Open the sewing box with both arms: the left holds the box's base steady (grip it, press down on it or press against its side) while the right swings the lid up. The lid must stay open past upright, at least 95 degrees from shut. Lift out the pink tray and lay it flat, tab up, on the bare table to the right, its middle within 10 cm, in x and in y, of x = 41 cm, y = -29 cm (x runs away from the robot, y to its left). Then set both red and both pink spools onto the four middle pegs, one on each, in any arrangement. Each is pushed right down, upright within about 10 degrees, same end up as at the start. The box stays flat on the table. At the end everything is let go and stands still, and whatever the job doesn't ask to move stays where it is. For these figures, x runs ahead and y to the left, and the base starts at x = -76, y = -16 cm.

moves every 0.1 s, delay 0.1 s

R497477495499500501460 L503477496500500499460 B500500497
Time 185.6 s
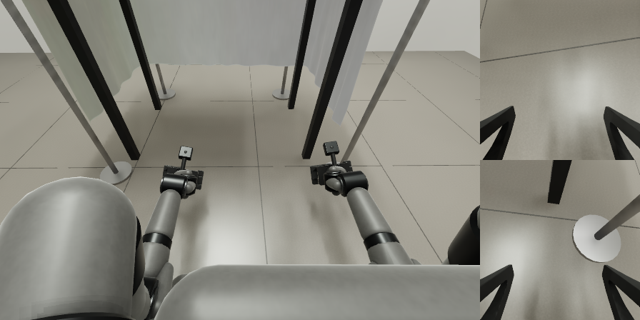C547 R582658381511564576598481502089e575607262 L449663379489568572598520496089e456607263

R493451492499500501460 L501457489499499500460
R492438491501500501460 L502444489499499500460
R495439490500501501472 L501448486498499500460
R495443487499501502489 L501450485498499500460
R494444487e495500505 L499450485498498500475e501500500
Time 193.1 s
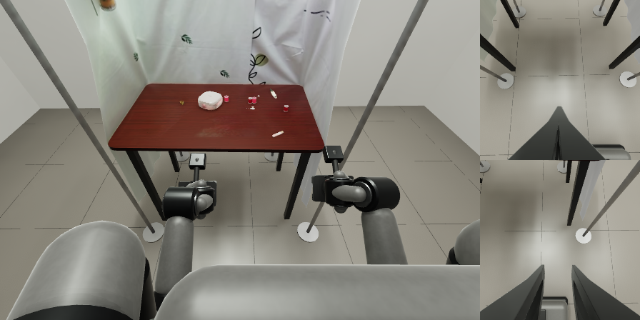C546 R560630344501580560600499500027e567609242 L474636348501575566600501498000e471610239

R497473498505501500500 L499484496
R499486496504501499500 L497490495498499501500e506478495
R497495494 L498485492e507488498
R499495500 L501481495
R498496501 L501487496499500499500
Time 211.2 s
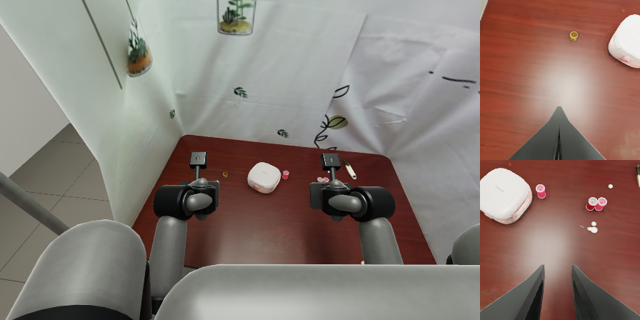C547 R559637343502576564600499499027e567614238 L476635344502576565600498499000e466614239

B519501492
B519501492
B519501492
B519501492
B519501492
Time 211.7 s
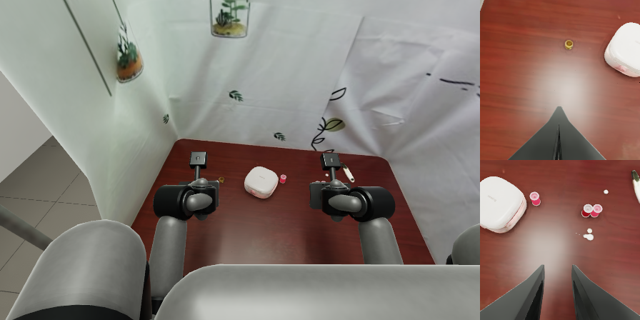C546 R558634345502576564600499499027e566612239 L475633346502576565600498499000e464612240

B519501492
B519501492
B519501492
B519501492
B519501492
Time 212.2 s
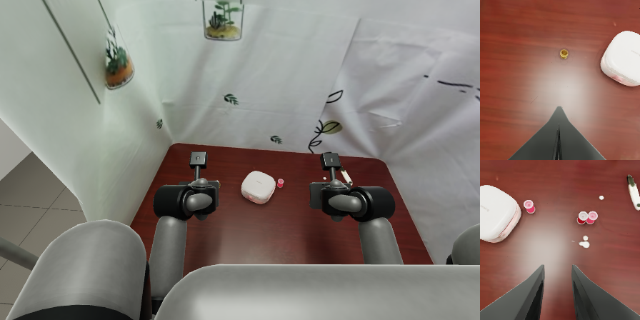C546 R558634345501576564600499499027e566612239 L475633346502576565600498499000e465612240

B519501492
B519501492
B520501492
B520501492
B520501492
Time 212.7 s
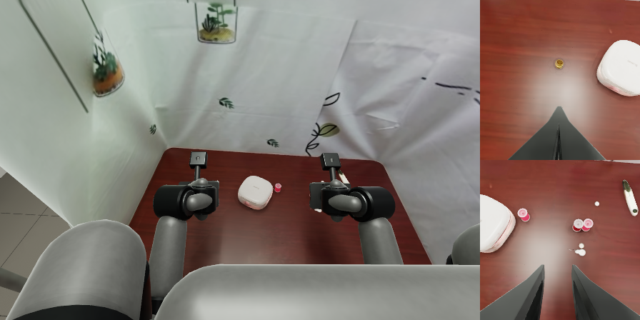C546 R556638344502576564600499498027e563616238 L472637345502576565600498498000e462616239

B519501491
B519501491
B519501492
B519501492
B514501495
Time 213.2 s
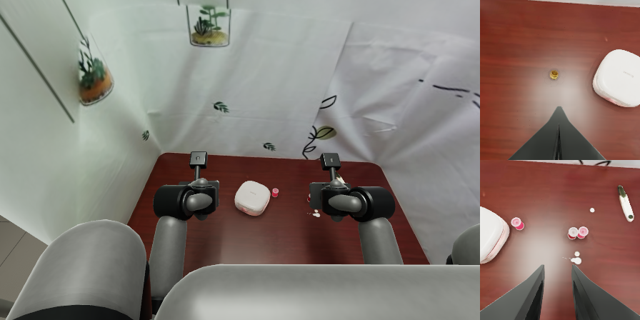C546 R555632345502576564600499498027e562610239 L472631346503576565600498498000e461610240

B509502497
hold
hold
hold
hold
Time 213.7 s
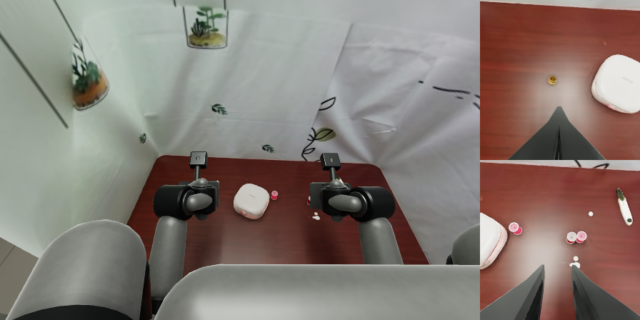C546 R556633343502576564600499498027e564611238 L473632344502576565600498498000e463611239

L500501501e501501500
L501503506502500498500e501501501
L501505513504500496500e501501502
L501506520506501494500e501501504
L500506526508502493500e501501505
L501505531511503493500e501501506
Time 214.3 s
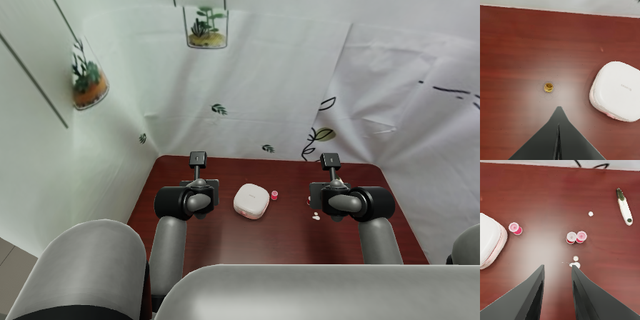C546 R556633343502576564600499498027e564611238 L474635351509571570600492496000e463611240

L500505533512505493500e502501507
L501505533513507493500e502501507
L501503533514509494500e503501508
L503503530514511495500e503501508
L503503525514514497500e503501509
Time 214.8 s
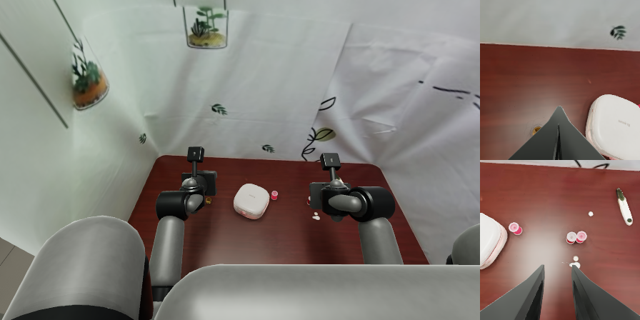C546 R556633343502576564600499498027e564611238 L475637365525554581597483481000e463611242

L506504520513516498500e502501508
L509506513512518500500e502501508
L512507507511519501500e503501508
L513510501509520502500e503501508
L514513495507521503500e502500508
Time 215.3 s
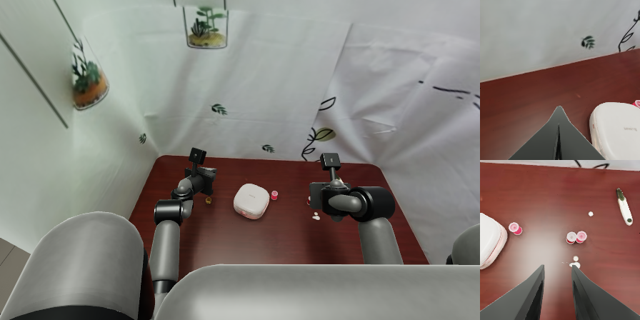C546 R556633343502576564600499498027e564611238 L480641371554535577583490446000e464611246

L514513491505520503500e502500507
L513513489504518503500e502500506
L512513488503516503500e502500506
L509512488502514503500e502501505
L507509490502510502500e502501504
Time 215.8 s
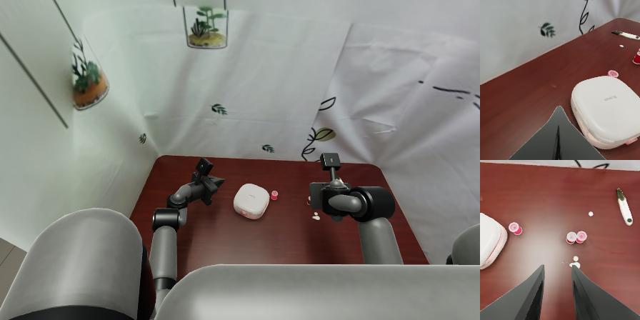C546 R556633343502576564600499498027e564611238 L486649365573535558563498422000e465611249

L504504495502506501500e502501503
L502501499e501501502
hold
L500498502
hold
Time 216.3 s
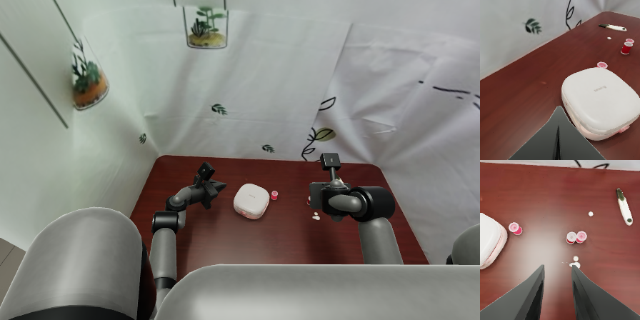C546 R556633343502576564600499498027e565610237 L487650363576535555559500419000e465610250

hold
R487506497503494498521 L505513505
R473512493506488495521 L509526509
R466519487507485494512 L507520506
R469520486507485493500 L503504503
R470520487507485493500e513494483 L502496503
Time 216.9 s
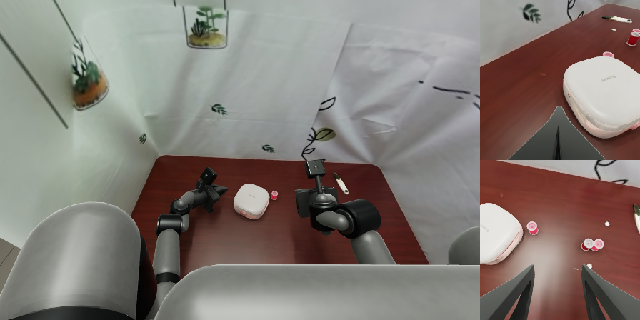C546 R544637341495569572598491515047e573608232 L487657365576535555559499419000e465610253

R469519487507485494500e505496485 L502498502
R467519487506486494500 L502499501
R466519487506485494500 L502499501
R470517489507486494500e504497495 L502499501
R475512493508488494500e498500494
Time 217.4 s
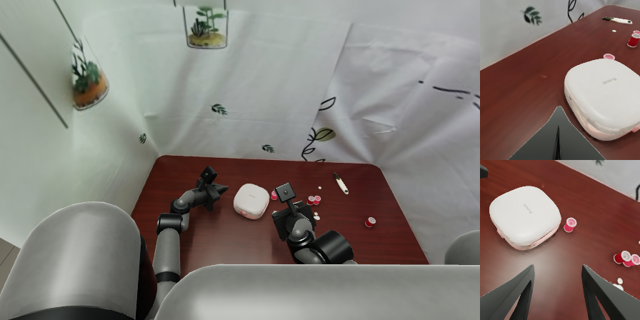C546 R529646336483561578590476538047e577605227 L488657365576535555559500419000e465610254

R480509494505491497500
R485515495501494499500
R492514502502497499500e488505496
R492515501501497499500e485506494
R493510502
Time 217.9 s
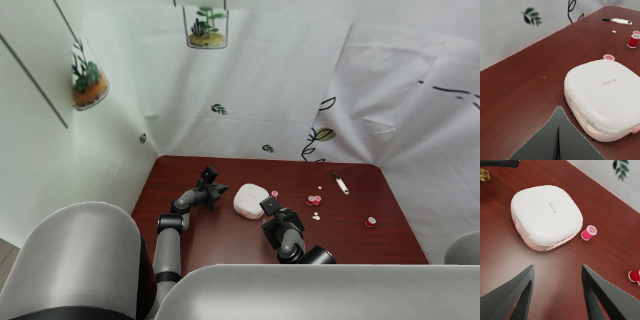C546 R522651335478557579584471545047e576605227 L488657365576535555559500419000e465610254

R496509502
R498509502501499499500
R497506503
R497507502e489504495
R497506503501499500500e487504494
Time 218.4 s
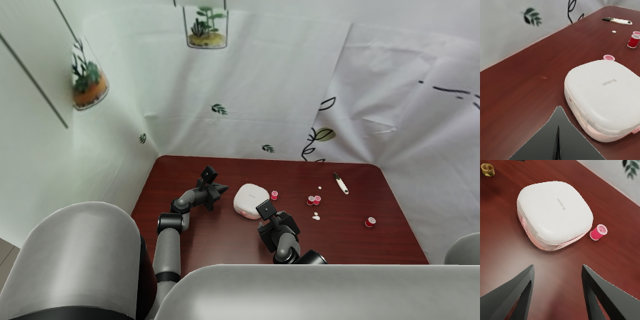C546 R520655335477557579583470546047e573606226 L488657365576535555559500419000e465610254

R498504501
R499505498
R500502500
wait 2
R498511506 L506511505
R496519511 L512520509
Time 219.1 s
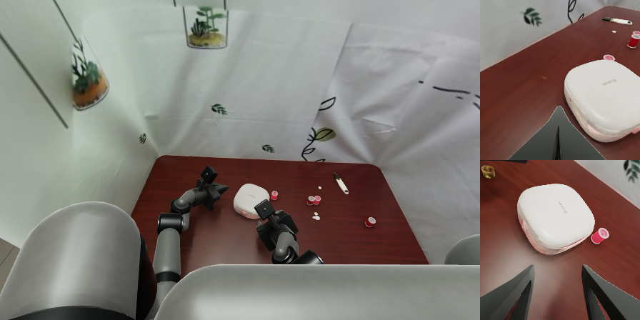C546 R519657336476556579583470547047e570607225 L488657366576535556559500419000e466610254

R497516509 L511518507
R498506512 L508514505
R498507512e486505504 L506513507
R498511510e485505503 L507514506
R498508508 L506511504
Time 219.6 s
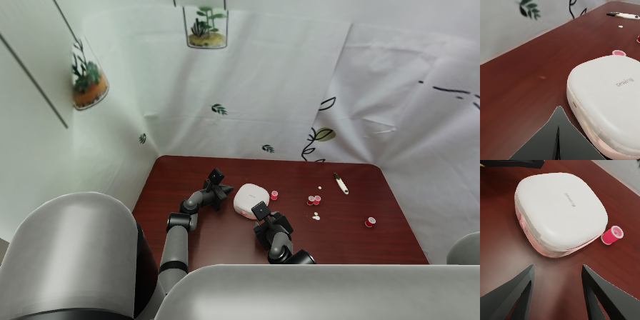C546 R518664340476556579583470547047e565609229 L493664370576534556559500419000e467608262

R497508503 L504508503
R497505504 L501506501
R497504505 L500504500
R497503507 L499503499
R497502508501501500500e489503504 L499503499
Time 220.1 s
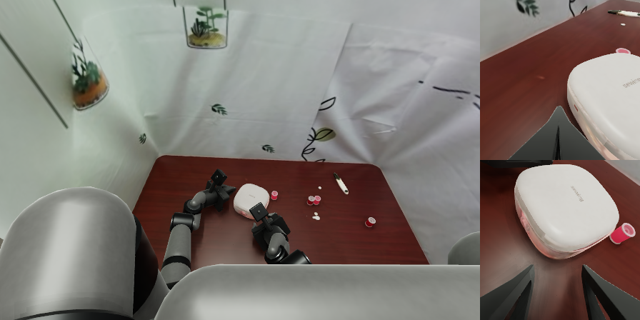C546 R516668341476557578583471547047e561610230 L494666371576534555559501419000e467607265

R497502508e489503503 L498504499
R498501505 L498504499
L499503499
hold
hold
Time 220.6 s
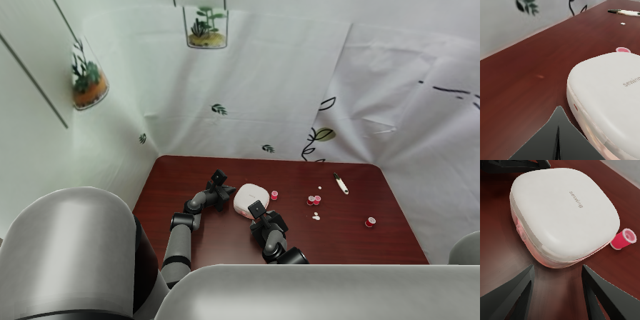C546 R515669343476556579584470546047e559610231 L495667371576535555559500419000e467607265

hold
L503502498
L506502498
L506502498
L508501498
L509503497
L509504495
L506503497
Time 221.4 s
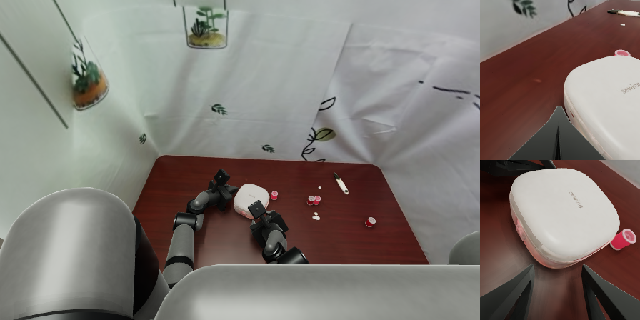C546 R516669343476556579584470546047e559610231 L498666371576534556559501419000e468607265

L502502498
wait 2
L500502499
L500502499
hold
L502501499
L503501498
L503501498
L501501499
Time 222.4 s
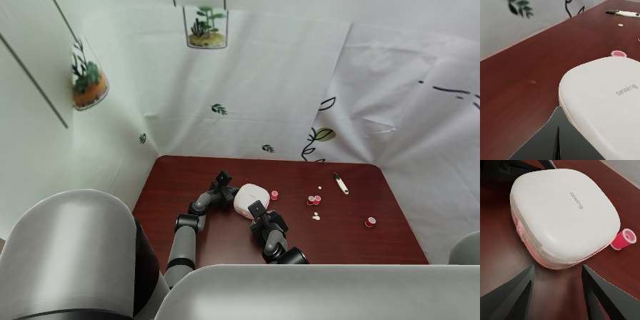C546 R516669343476556579584470546047e560610232 L498666370576534556559502419000e469607264

hold
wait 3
R498499500e507500505
R497498501501500500500e521498515
R500499500e533495525
R506502499e530494522
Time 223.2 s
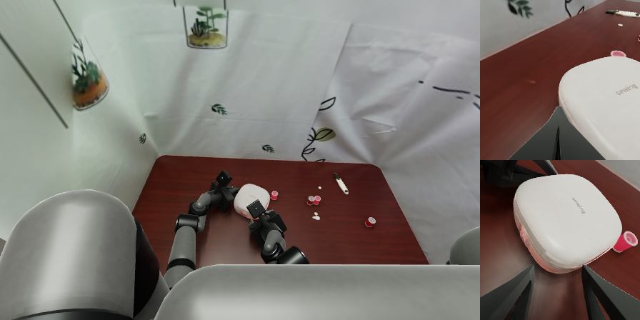C546 R514668343476555580584472545047e563610234 L498666370576534556559501419000e469608263

R507502500e516496512
R502501500
R498501498
R499501498
R499501498
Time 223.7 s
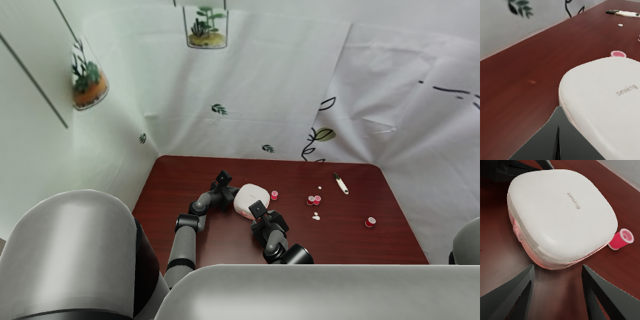C546 R516668343477556580584470546047e569608239 L498666370576534556559501419000e469608263

hold
hold
hold
R496500502499501499500
R493499504
R494499503e486504496
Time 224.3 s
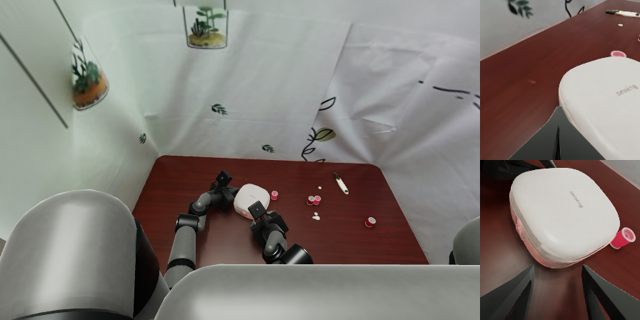C546 R515669343477557579584470546047e569608239 L498666370576534556559501419000e469608263

R498499503e489504494
R499498501
R498493501
R498489503500503500500
R499489504500505500500e477505487
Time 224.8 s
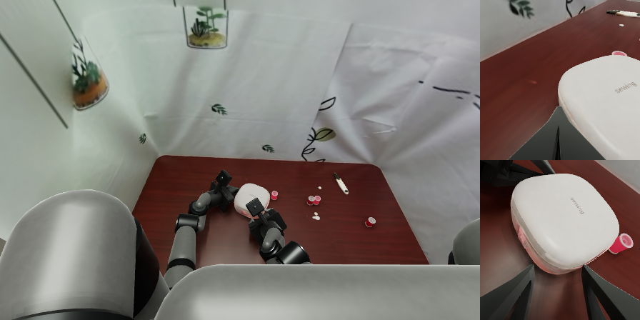C546 R515667344479557579584469545047e566609238 L498666370575534556559502419000e469608263

R497488504500510501500e464506483
R495493501499508503500e478504492 Le500501500
R498497501500504502500e498501503 Le500501500
R500494504501506500500
R500495505501506499500e496501506 Le500501500
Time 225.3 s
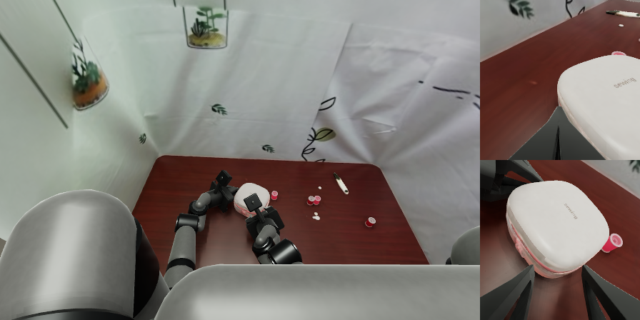C546 R515663345489556582589468534047e558610235 L498666370575534556559502419000e469608263

R499492504500506501500
R501495503499503501500e500501505 Le500501500
R503492505500505500500
R502493505501504500500
R500495503
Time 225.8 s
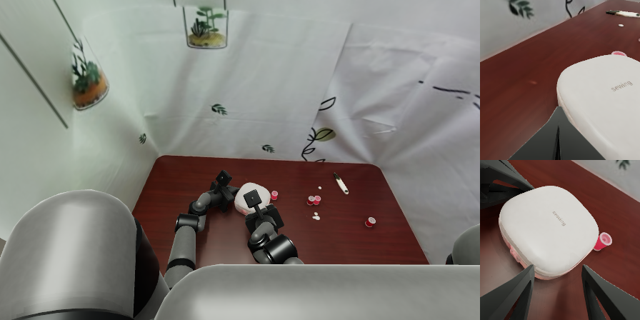C546 R515661346494557582591469528047e557610237 L498666370575534556559502419000e469608263

hold
hold
hold
hold
hold
hold
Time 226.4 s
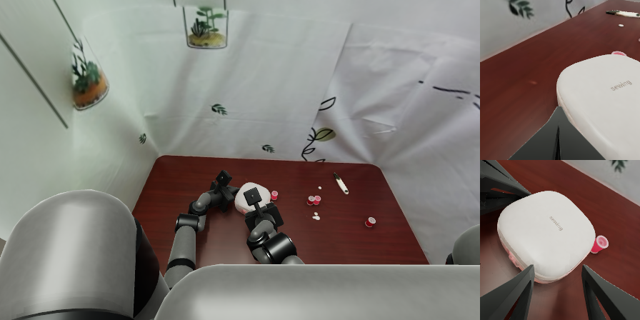C546 R515660347495557582591469527047e557610237 L498666370575534556559502419000e469608264

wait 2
R501505495500498500500 L499503502
R501510489500495500500 L499505503
R503516487499489500500 L499507502
R505520487498486499500e511499483 L500503504
R506514492499489499500e503500484 L499499506
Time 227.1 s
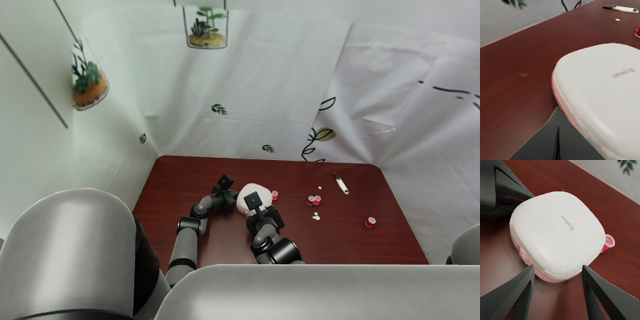C546 R515662344487556582588469535047e560610236 L500670368577535554558499419000e469607265

R506511496499495500500 L498499504
R500510497499496501500 L498499502
R503511500500496500500 L498499501
R505512500499497499500e497501497 L499500501
R503511501e492502497 L499499502
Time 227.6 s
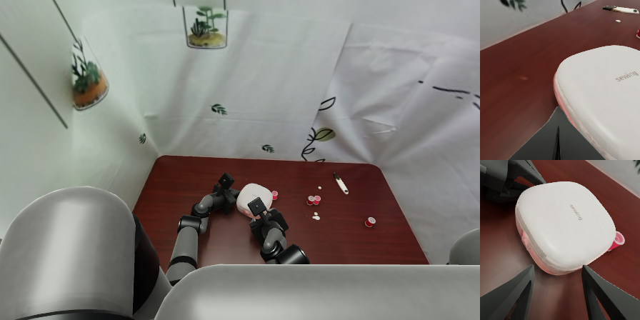C546 R516666343480556580585469543047e561610232 L500669369577535554558500418000e469607266

R499507504 L498500502
R496506502 L497499502
R498505500 L498499502
R499503500 L498500502
R500503500 L498500501
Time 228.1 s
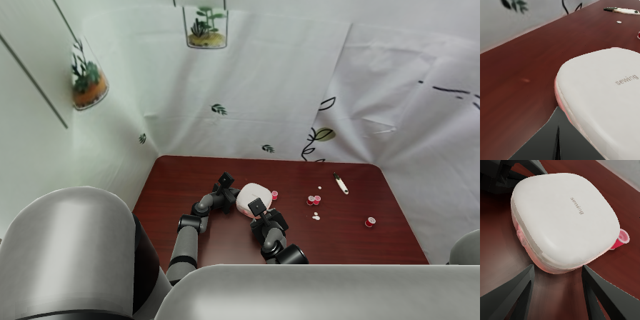C546 R516668344480557580585469543047e559610233 L500669370576534555558500419000e469607266

R500503500
R500503499
R500502499
hold
hold
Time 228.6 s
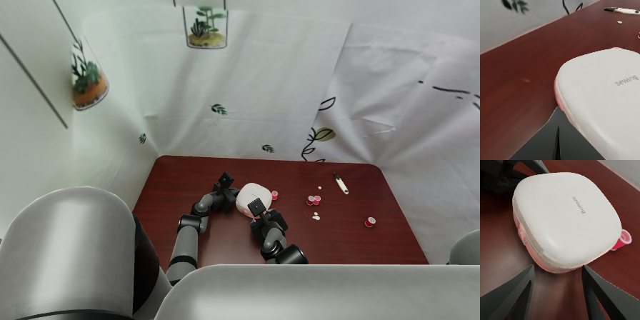C546 R516668344479557580584469544047e560610233 L500669370576534555558501419000e469607266

R500500500501500501500e506500504
R499499500e521498513
R503500499e533495521
R506501500e529494519
R508502501e516497510
R504502499
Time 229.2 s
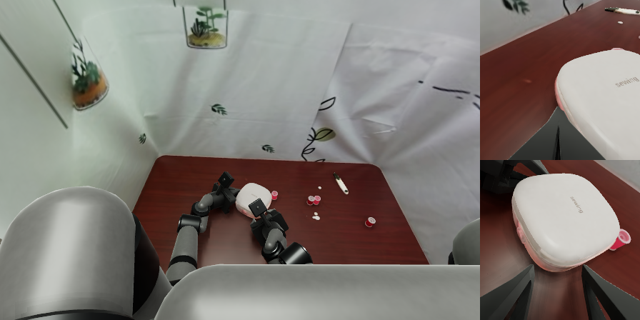C546 R517668344479556580585469544047e568609238 L500669370576534555558501419000e469607266

R499501498
hold
hold
hold
hold
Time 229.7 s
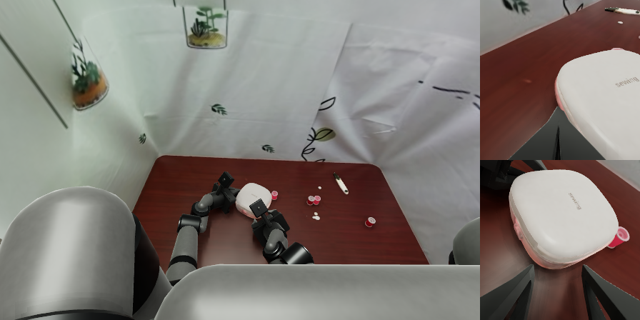C546 R517668344479556580585470544047e569608239 L500669370576534555558501419000e469607266

hold
hold
R496500502500498499500
R493500503500496499500
R495500502500497499500e494503498
R499502501e493503495
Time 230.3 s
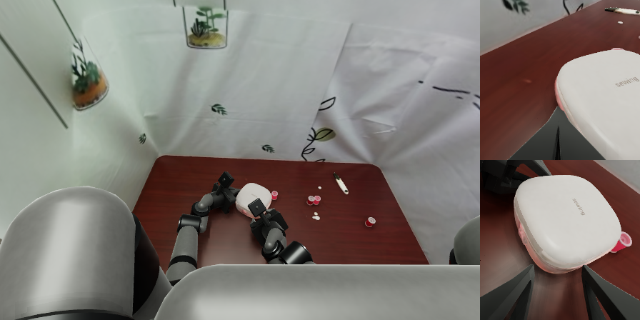C546 R516668345477556580582468547047e569608240 L500669370576534556559501419000e469607266

R499498501
R499494501
R499490502500503500500
R500490503500506500500e478506486
R499489504500511500500e464507483
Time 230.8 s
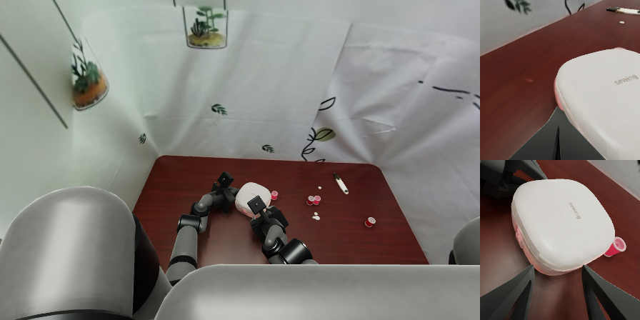C546 R516664346480555581584466543047e566609239 L500669370576534556559501419000e469607266

R498492503499515502500
R500496502499510501500e484503499 Le500500501
R503494503499507500500
R503497501499504500500e500501504 Le500500501
R503493504500506500500
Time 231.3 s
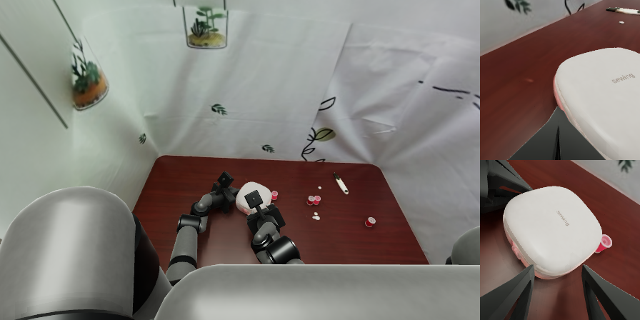C546 R516662347492557582589468531047e557611236 L500669370576534556559501419000e469607266

R501494504500504500500
R500496502
R500499501
hold
hold
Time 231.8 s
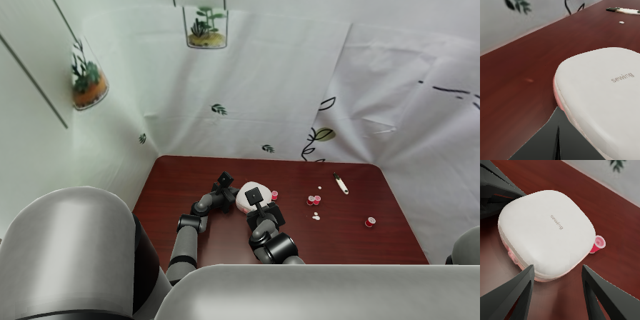C546 R516660347495556582591468527047e557611236 L500669370576534556559501419000e469607266

hold
R501505495500496500500
R502511489500492500500
R503515487500486500500e516499485
R505515490499483500500e519498488
R508515493500484499500
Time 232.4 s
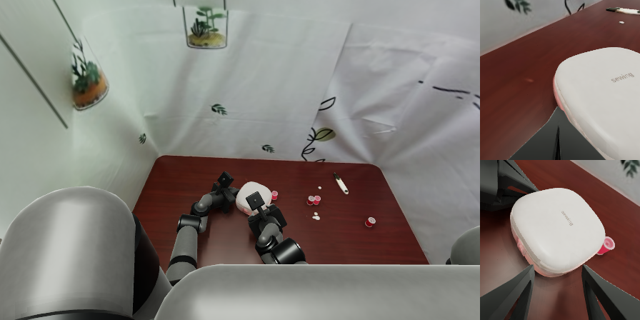C546 R517662345481556581585469542047e561610234 L500669370576534556559501419000e469607266

R506516494500486499500
R505512497499491499500
R506508502500496499500
R504506504
R505509503
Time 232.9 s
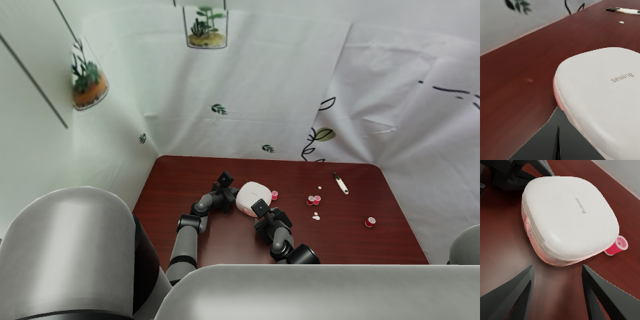C546 R518667344471556578579468552047e567609234 L500669370576534556559501419000e469607266

R504508504
R503505503
R502502503
R498498503
R497497503
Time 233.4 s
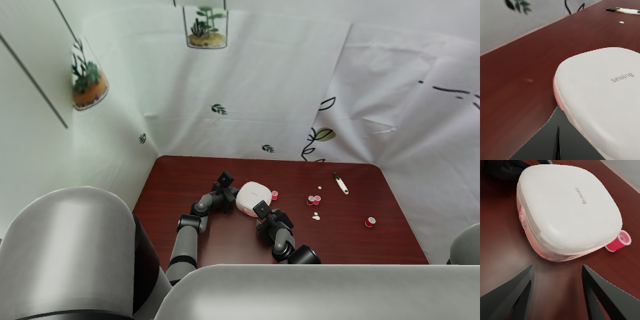C546 R519669344471556578579467553047e568609235 L500669370576534556559501419000e469607266

R497497503
hold
hold
hold
R497500502
R494499503
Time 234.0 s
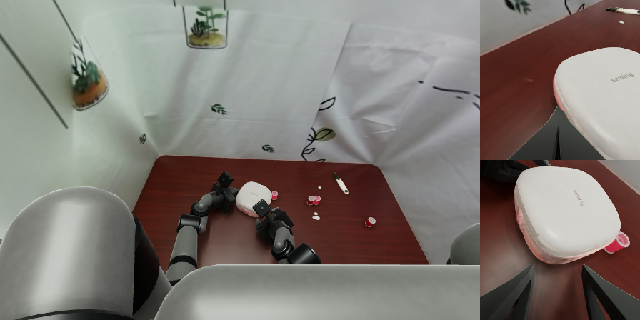C546 R519668345471556578579468552047e567609235 L500669370576534556559501419000e469607266

R493499503499499501500
R493499503
R497501502
R498501500
R498498500
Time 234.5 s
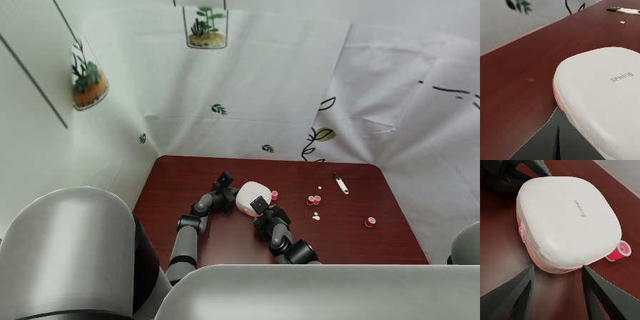C546 R517667347471556577579469553047e566609237 L499669370575534556559501419000e469607266

R497495500
R498494500
R498493501
R497496501
R497499500
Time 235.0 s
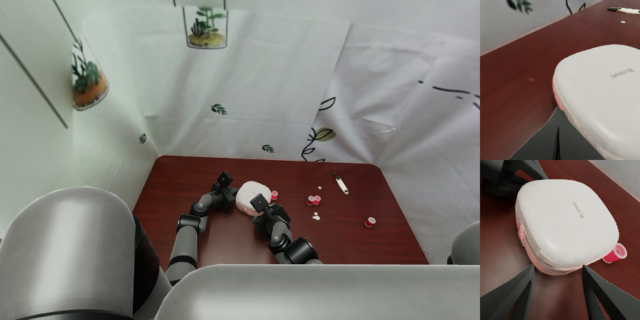C546 R517665347471557577579469552047e566609237 L499669371575534556559501420000e469607266

R498499500
R498500499
R498499500
R498500500
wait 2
R499496502501505500500
R498492503501510500500
R498489506501515500500
R498490505500516501500
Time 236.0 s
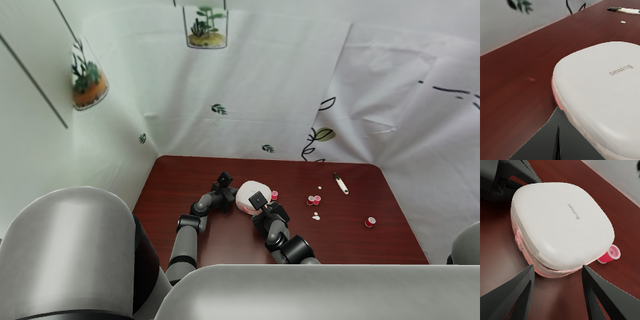C546 R517662349480556580584467544047e563610237 L499669371575534556559501420000e469607266

R498495502500510501500e479503497 Le500500501
R501495501500507501500e486502497
R502499500499504500500e497501501 Le500500501
R504495502500506500500
R504499500499505500500
